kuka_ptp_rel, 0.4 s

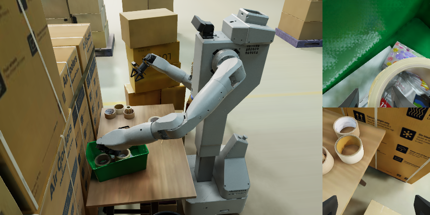R joints 1 -17 -33 105 28 -41 76, 526 -485 221, 70 31 -65, 41 -91 0, 79. L joints 64 37 -90 -53 24 -20 73, 654 210 78, -24 -53 -81, -91 42 -1, 35. Camera 502 1334 1161, -9 -82 -56, -99 11 0

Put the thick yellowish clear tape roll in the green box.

R: GRIP(80.2)
L: PTP_REL {A1 2.31, A2 3.01, A3 1.01, A4 -5.45, A5 0.61, A6 3.46, A7 1.95}
L: GRIP(36.2)
